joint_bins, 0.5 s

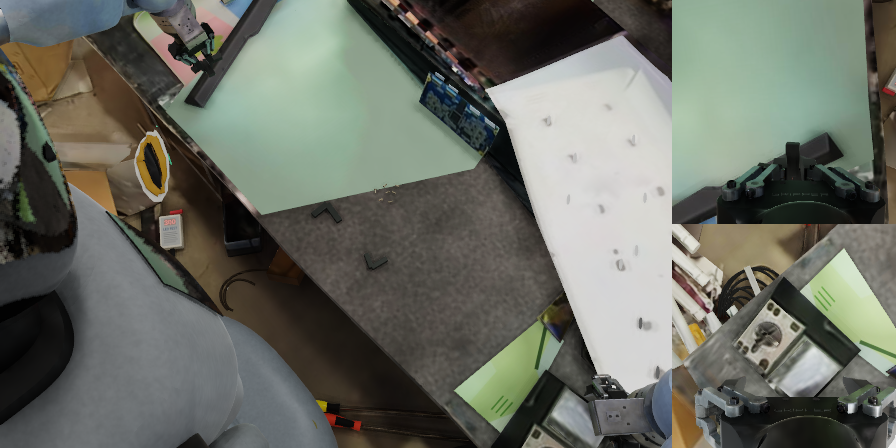R joints -2 29 -49 77 -26 32 -63, 459 -420 141, 0 0 -100, 62 78 0, 103. L joints 44 -24 0 -75 28 -5 60, 428 568 116, 19 9 -98, -98 12 -18, 15. Camera 105 -222 1100, 27 31 -91, 76 -65 0

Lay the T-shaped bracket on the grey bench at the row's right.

128 128 128 128 128 128 128 255 126 111 139 71 147 169 151 0
